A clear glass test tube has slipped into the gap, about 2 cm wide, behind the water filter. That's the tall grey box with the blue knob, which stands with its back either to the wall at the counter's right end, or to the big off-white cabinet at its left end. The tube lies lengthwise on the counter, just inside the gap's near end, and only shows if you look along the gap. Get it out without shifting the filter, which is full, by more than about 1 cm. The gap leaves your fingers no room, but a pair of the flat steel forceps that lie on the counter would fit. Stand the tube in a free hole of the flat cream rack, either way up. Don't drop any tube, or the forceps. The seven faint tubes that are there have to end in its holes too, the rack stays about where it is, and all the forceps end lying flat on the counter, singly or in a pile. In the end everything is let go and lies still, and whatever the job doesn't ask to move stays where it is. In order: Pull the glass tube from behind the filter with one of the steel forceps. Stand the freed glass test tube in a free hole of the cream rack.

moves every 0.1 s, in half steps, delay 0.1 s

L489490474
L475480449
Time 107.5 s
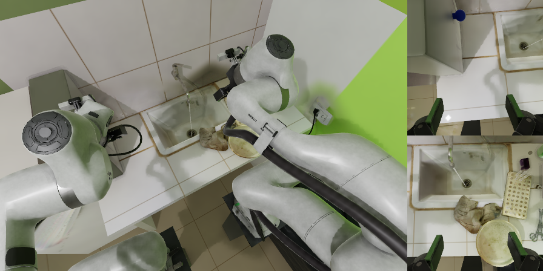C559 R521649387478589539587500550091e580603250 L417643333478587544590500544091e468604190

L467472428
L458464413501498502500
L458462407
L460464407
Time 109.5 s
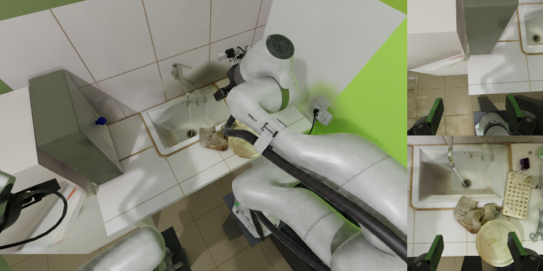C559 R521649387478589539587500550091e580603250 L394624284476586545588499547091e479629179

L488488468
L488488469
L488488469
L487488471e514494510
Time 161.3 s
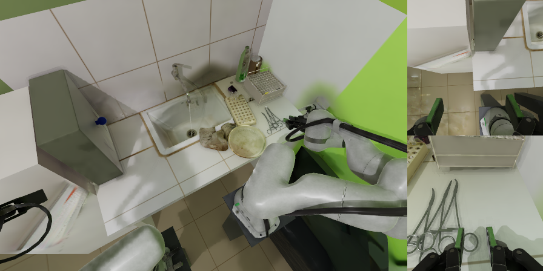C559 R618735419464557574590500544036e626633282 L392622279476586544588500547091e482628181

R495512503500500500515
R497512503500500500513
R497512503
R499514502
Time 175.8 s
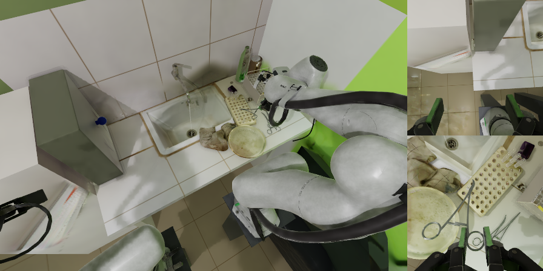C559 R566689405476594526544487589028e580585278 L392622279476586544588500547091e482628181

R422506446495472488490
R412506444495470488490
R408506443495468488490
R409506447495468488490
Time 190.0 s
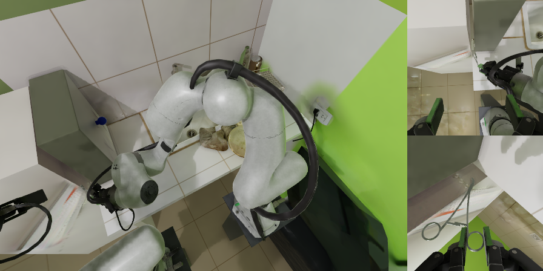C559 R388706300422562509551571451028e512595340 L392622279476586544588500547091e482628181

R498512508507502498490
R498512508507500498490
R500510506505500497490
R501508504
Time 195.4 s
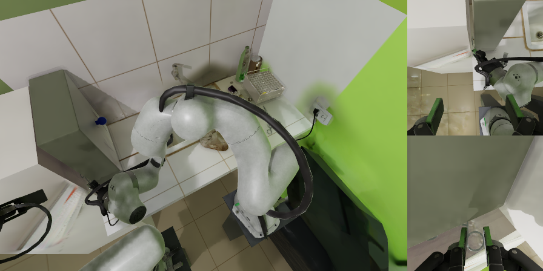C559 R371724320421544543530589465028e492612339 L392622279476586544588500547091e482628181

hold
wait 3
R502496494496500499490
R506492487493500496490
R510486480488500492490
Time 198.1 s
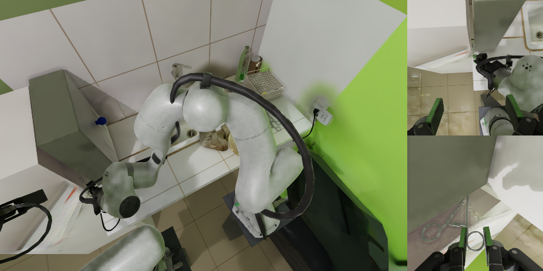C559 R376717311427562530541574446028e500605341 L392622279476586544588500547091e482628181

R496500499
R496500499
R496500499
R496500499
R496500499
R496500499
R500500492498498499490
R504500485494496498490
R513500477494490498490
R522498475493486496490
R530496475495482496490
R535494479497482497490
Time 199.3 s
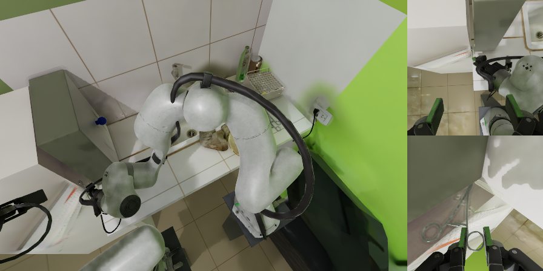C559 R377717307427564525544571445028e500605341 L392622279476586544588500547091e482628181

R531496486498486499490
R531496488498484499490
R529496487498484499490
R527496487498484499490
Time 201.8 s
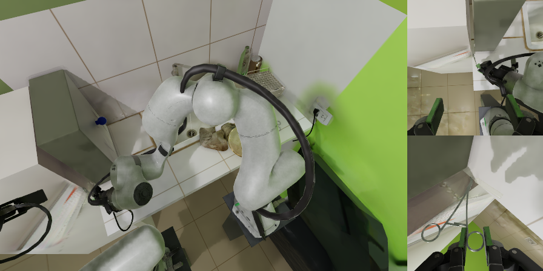C559 R386715301426567509555568451028e506601343 L392622279476586544588500547091e482628181

R500488500498500501490
R501476502495502503490
R510466493493498502490
R521464485491496502490
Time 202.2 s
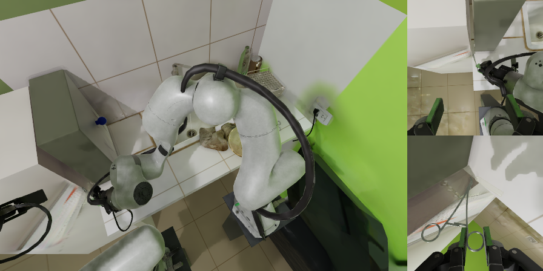C559 R386713300426566508555567450028e507600343 L392622279476586544588500547091e482628181

R532470470492490498490
R536480462493488496490
R530488469495490496490
R525494472497490497490
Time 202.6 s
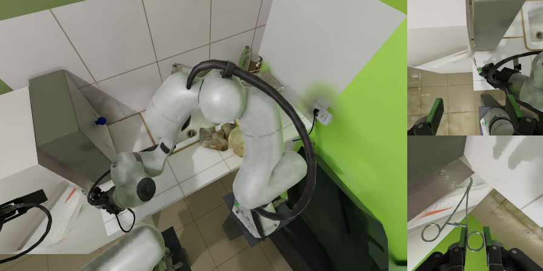C559 R390710296426567502558565450028e510597342 L392622279476586544588500547091e482628181

R522498475497492497490
R519500476497492497490
R513498485499494498490
R507502491
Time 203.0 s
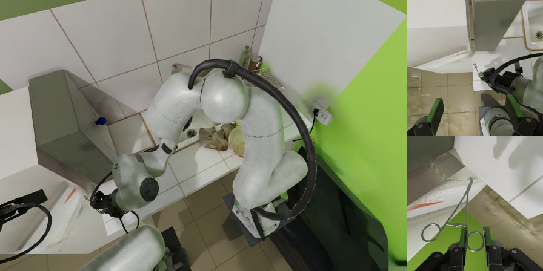C559 R393710292427569497561562451028e511596342 L392622279476586544588500547091e482628181

R501506496
R499510498
R498514499
R496518501
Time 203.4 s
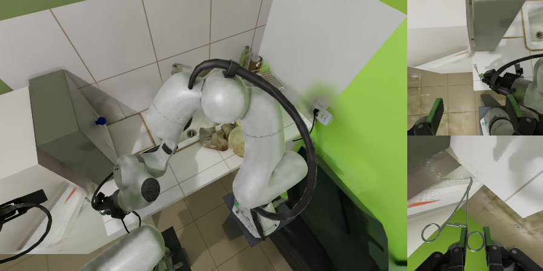C559 R395711291428569496562562453028e511596342 L392622279476586544588500547091e482628181

R494518500
R491518502
R491516504
R489514503
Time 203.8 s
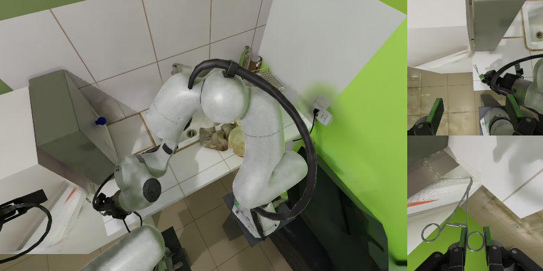C559 R395711290428569495563562453028e511597342 L392622279476586544588500547091e482628181

R489512503
R489512503
R489510501
R492508500
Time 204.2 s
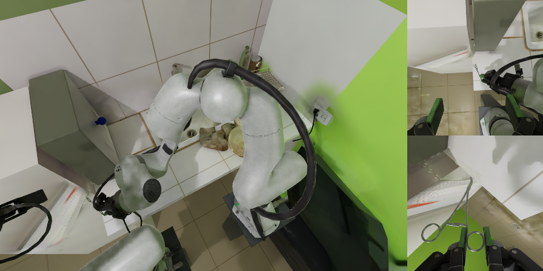C559 R395713291428569496562562452028e510597343 L392622279476586544588500547091e482628181

R492504498
R492500498
R492496498
R496496499
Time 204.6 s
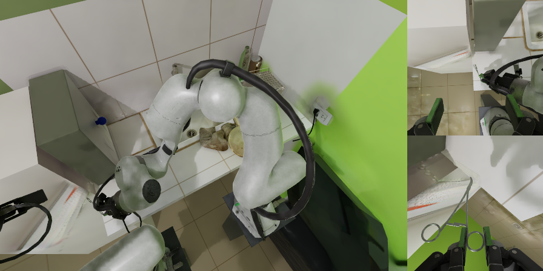C559 R394713291428569496562562452028e509599344 L392622279476586544588500547091e482628181

hold
hold
hold
hold
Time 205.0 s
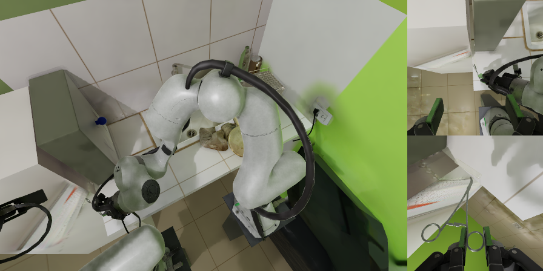C559 R394713290427569496562562452028e509599344 L392622279476586544588500547091e482628181

hold
R510500507
R517500513
R526500520
R533500524
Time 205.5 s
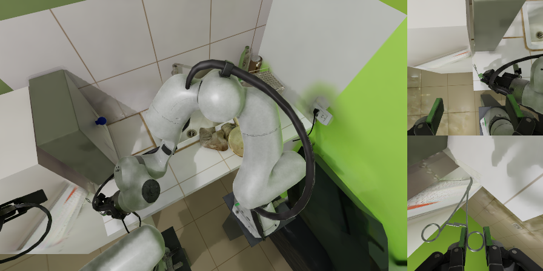C559 R394713291427569496562563453028e509599344 L392622279476586544588500547091e482628181

R539498524
R542494520
R543492517
R545492517
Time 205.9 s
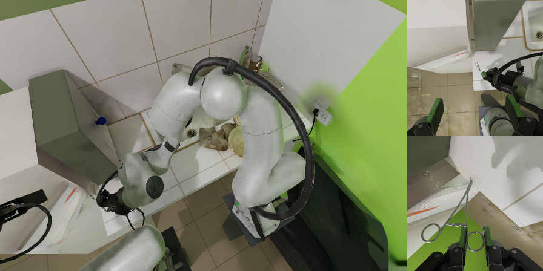C559 R397714295427569497562563454028e512598346 L392622279476586544588500547091e482628181

R540482513
R537472510
R528458504
R521448500
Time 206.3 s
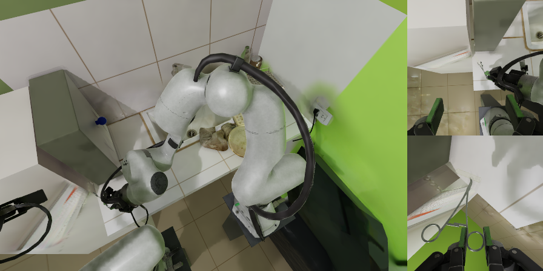C559 R400713297428569496562563453028e515597346 L392622279476586544588500547091e482628181

R517456499
R517470499
R519482499
R519490499497504497490
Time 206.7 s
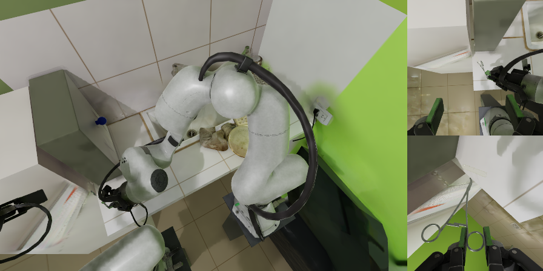C559 R400708297427568496562564454028e517593343 L392622279476586544588500547091e482628181

R519492499495504496490
R517492499495504496490
R515492500
R510494501
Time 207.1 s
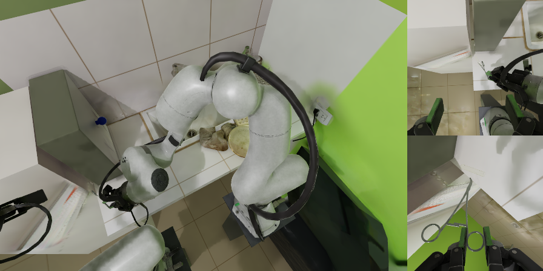C559 R402708297428569495562562453028e518592342 L392622279476586544588500547091e482628181

R506496502
hold
hold
hold
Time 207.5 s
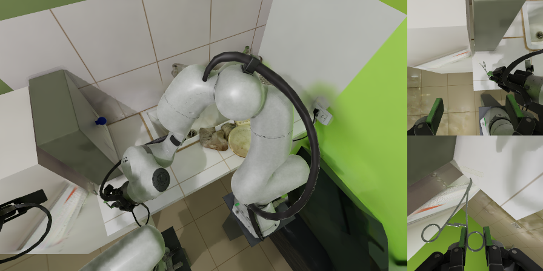C559 R403707297428569496562562452028e519591341 L392622279476586544588500547091e482628181

hold
hold
R508476509503502503490
R516452517505506504490
R539454538512510508490
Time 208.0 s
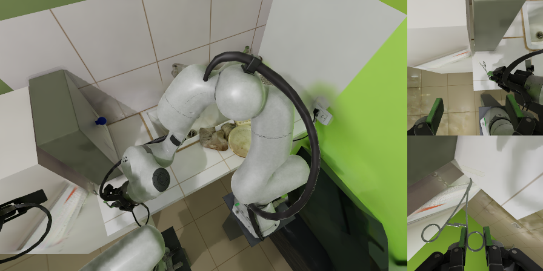C559 R403705297427568496561562451028e522589339 L392622279476586544588500547091e482628181

R558468558520516510490
R555488553521514508490
R561502563524516509490
R560502567528518512490
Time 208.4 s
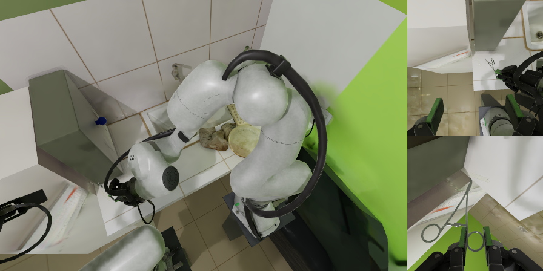C559 R411701303426567505556567451028e530583332 L392622279476586544588500547091e482628181

R542498556523514513490
R524498540482538513490
R504496522440562520490
R490486507409580526490
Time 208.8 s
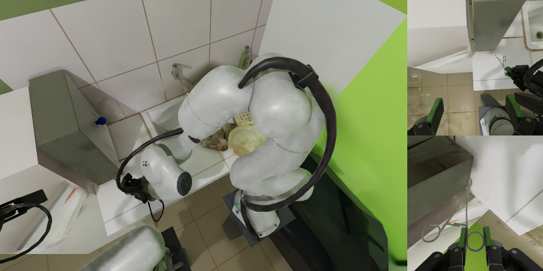C559 R418703311425564516544567440028e536580329 L392622279476586544588500547091e482628181

R486482498392588529490e530564658
R487484494383592531490
R489488495377594531490
R490492493375594531490
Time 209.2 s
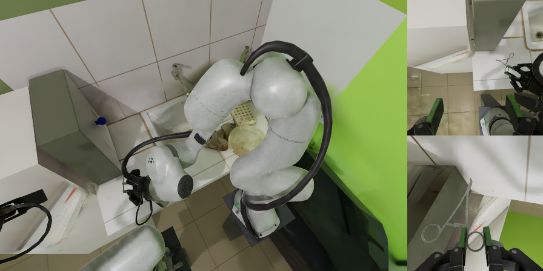C559 R418702312424562519499528404028e539586343 L392622279476586544588500547091e482628181

R491494489373594530490
R489494487373594530490
R489496487373594530490
R489498487371594528490
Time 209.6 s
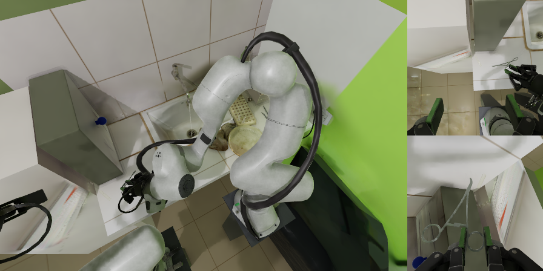C559 R418701312423561518458474413028e543598360 L392622279476586544588500547091e482628181

R489498487371594528490e519672622
R489498487371594528490e518676605
R491498489373596528490
R490498491375596529490
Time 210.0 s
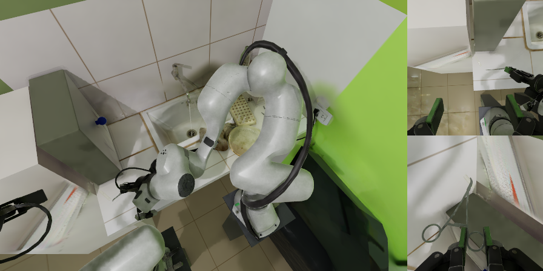C559 R418701311424562517436429472028e546616375 L392622279476586544588500547091e482628181

R490498491375596529490
R490498491375594529490
R490498491375594529490e512668539
R492498491377596529490e511650526
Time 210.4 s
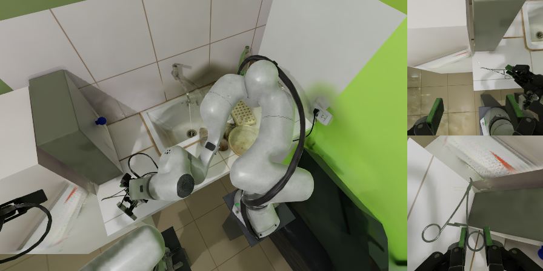C559 R417701311424563517455431556028e548637383 L392622279476586544588500547091e482628181

R491498495377596529490
R493500496380598528490
R493500496380596528490e507628504
R512524501416578526490e506576502
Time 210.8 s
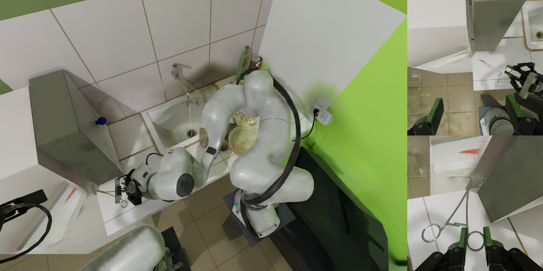C559 R417701311424562516502477597028e550652386 L392622279476586544588500547091e482628181

R531546509452560522490
R540558513483544516490
R549566516498538514490e476454497
R553568519504536514490e455430496
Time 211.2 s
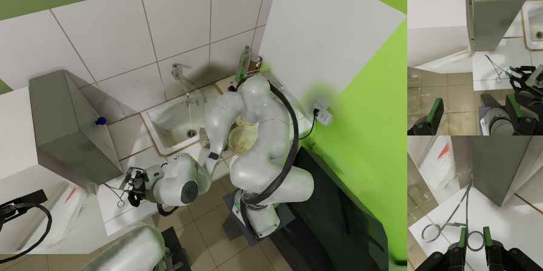C559 R421707312424561523527498596028e550657386 L392622279476586544588500547091e482628181

R548562520511534513490
R548562522515532515490
R548562520516532515490e397416481
R543558517515530515490e391422475
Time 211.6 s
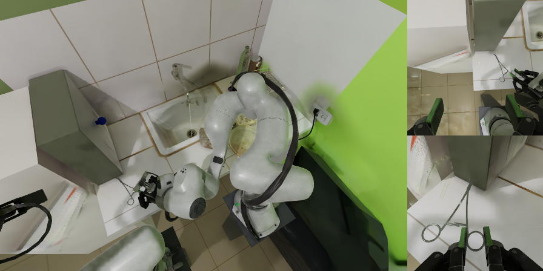C559 R431719315428558539546498589028e543650385 L392622279476586544588500547091e482628181

R537558515515526515490
R527550514515520515490
R519546512513516514490e395450461
R510544509509510511490e407450461
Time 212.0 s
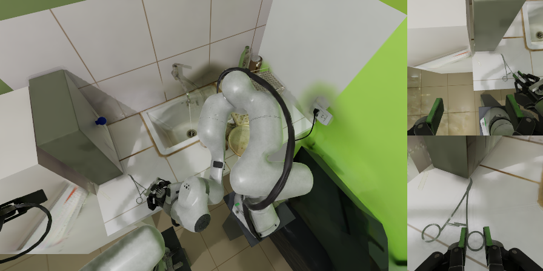C559 R438729317432554550558496582028e531643382 L392622279476586544588500547091e482628181

R498536506508506509490
R492532506509502507490
R491528504507500504490e431448457
R493522502505500504490e435442457
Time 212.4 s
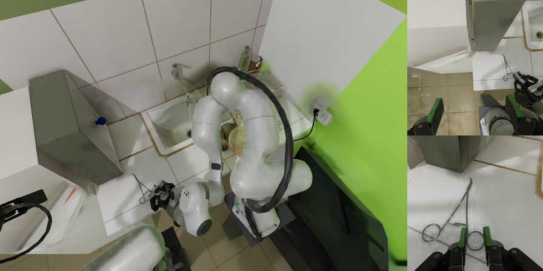C559 R439733318432551553560496580028e523639379 L392622279476586544588500547091e482628181

R492518500505500504490
R490516497505498504490
R491518495e443440451
R493524496e443442446
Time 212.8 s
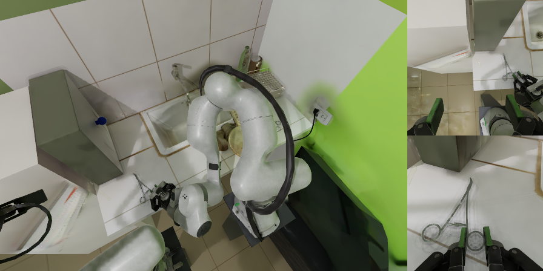C559 R439736318433550555561496579028e517633374 L392622279476586544588500547091e482628181

R491524495
R489516495504494501490
R491512495504496501490e461456455
R493512496e469466464
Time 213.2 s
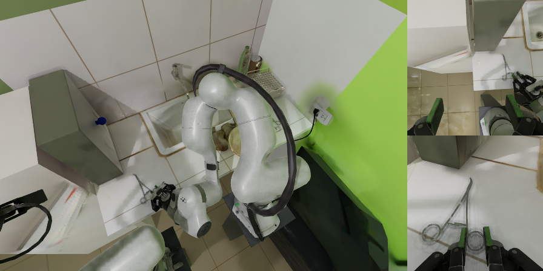C559 R439738318432550554561496579028e513628370 L392622279476586544588500547091e482628181

R493510496
R491506493
R493508494
R495508495
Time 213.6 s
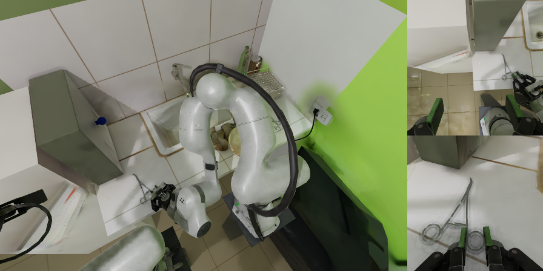C559 R438738318432549554560495580028e510625367 L392622279476586544588500547091e482628181

R497506495
R499504498
hold
hold
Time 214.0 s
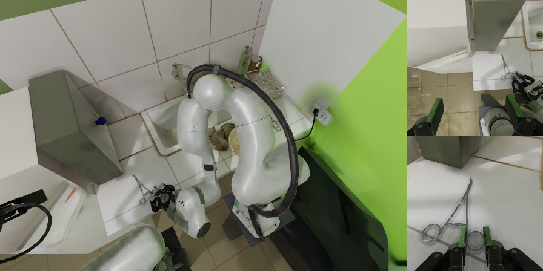C559 R437739318432549554560495580028e509624366 L392622279476586544588500547091e482628181

hold
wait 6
R502502501498500499514
R502502501498500499513
R502502501498500499513
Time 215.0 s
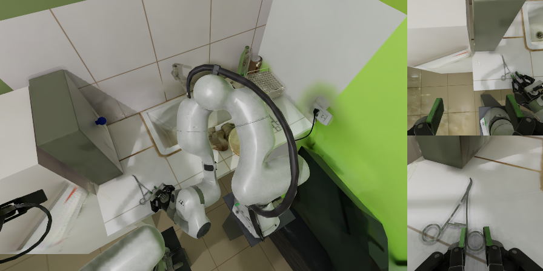C559 R437739318432549554560495580034e509624366 L392622279476586544588500547091e482628181

R502502499498500499506
hold
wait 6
R501472496
R499444498
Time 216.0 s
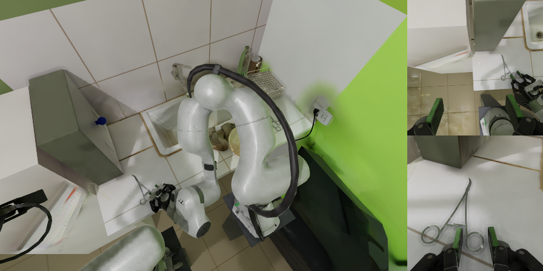C559 R438739318432550554560496580041e510624367 L392622279476586544588500547091e482628181

R468440495501496498488e529450492
R436442498502494499488e517452484
R418452502506492500490
R401462499506492502500
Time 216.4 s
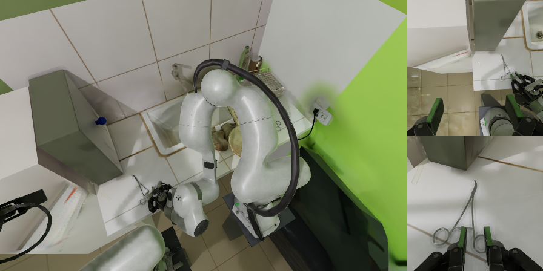C559 R435734316432553550559498581029e513622368 L392622279476586544588500547091e482628181

R393468496506492502500
R388476493504492499500
R383478487504492499500
R382480485502492499500
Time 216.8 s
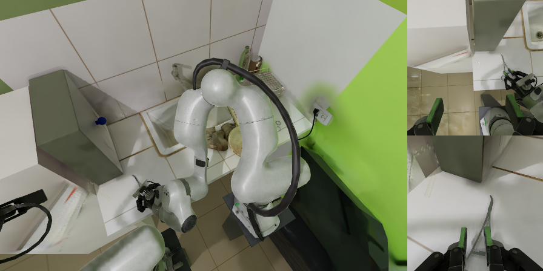C559 R420732315430554546554499584028e512620366 L392622279476586544588500547091e482628181

R382484483501494498500e454516479
R382490483501494496500e454522480
R382492485501494496500
R384496485501494496500
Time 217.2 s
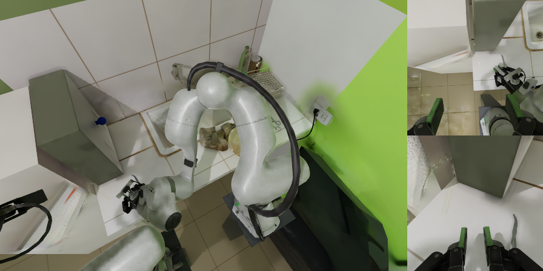C559 R405730313428555542550500586028e508622364 L392622279476586544588500547091e482628181

R389502487501494496500
R401506488502496494500
R415508490502496494500
R427508492
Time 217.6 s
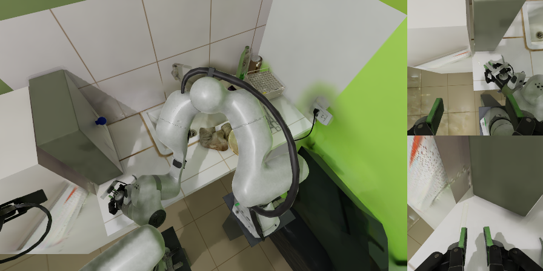C559 R392729311427557538547501588028e503626363 L392622279476586544588500547091e482628181

R440506493501498496500
R455506496
R467510499
R475516501
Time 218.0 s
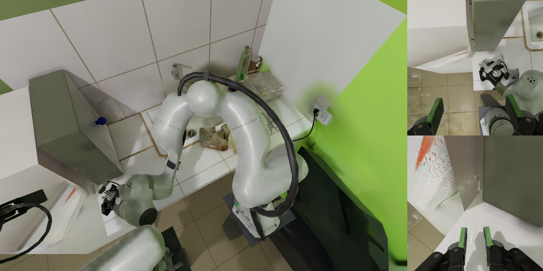C559 R387730311427558536546502589028e501629362 L392622279476586544588500547091e482628181

R477518502505500497500
R475518501506500500500
R473516501506500500500e474510480
R471516500506500500500e473510480
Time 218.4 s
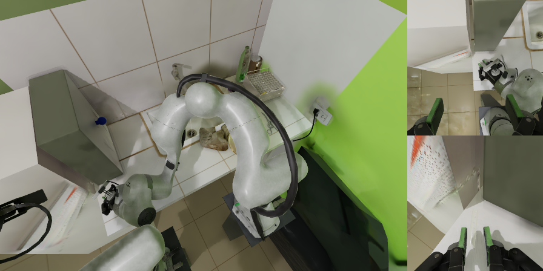C559 R386733311428559536546502589028e500630362 L392622279476586544588500547091e482628181

R473508499506500502500
R476502497506500502500
R480498498506500502500
R482496499506500502500
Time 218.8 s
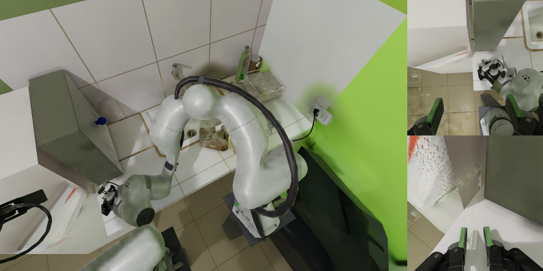C559 R385735311428559536546502589028e498631361 L392622279476586544588500547091e482628181

R482496499506502502500
R482496499506502502500
R484498499506502502500
R489498501
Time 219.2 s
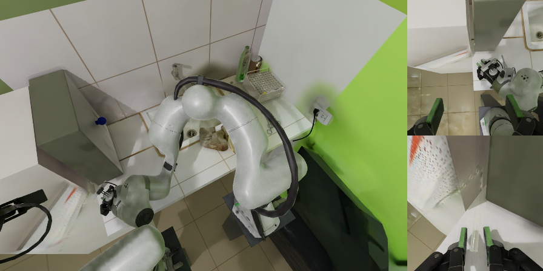C559 R383735310428559536546502589028e498631360 L392622279476586544588500547091e482628181

R495500503
R501500504
R503500505
R503502503
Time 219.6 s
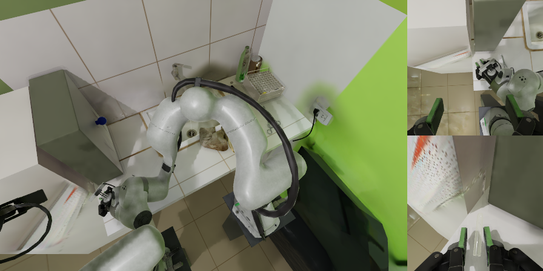C559 R382734311428558538546500589028e496631359 L392622279476586544588500547091e482628181

R504500501
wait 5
R504506499
R504512499
R504512499
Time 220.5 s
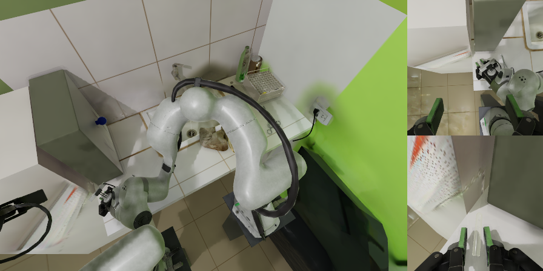C559 R382735311428558538547500588028e496632359 L392622279476586544588500547091e482628181

R504516499
R503518497
R501518498
R497516497e489498487
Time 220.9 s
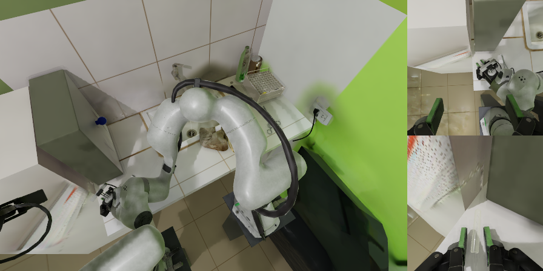C559 R383737311429559538547500588028e496633360 L392622279476586544588500547091e482628181

R495510496e489494487
R491504495501498504500
R489498495500498506500
R490498497500498506500
